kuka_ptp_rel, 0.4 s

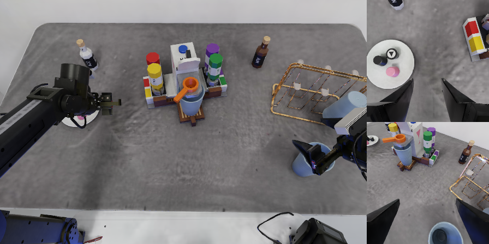R joints -29 50 53 -60 -46 -51, 233 -289 223, 64 46 -62, 58 -81 0, 90. L joints -7 86 59 -33 -4 -8, 369 267 109, 49 1 -87, 3 -100 1, 46. Camera -1 -3 726, 46 2 -89, 2 -100 -1

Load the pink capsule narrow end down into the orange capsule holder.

R: GRIP(89.7)
L: PTP_REL {A1 10.86, A2 6.11, A3 1.96, A4 -1.15, A5 0.09, A6 -2.38}
